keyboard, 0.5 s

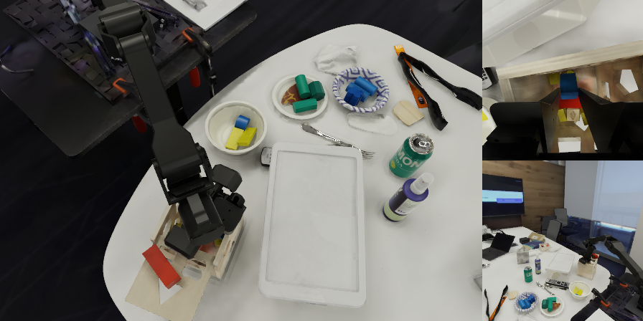R -58 751 251, 21 98 -7, -51 5 -86, 27. Camera 845, 0 88 47, 100 0 0

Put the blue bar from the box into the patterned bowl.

> a17 r61 s1 k1 l1 x2
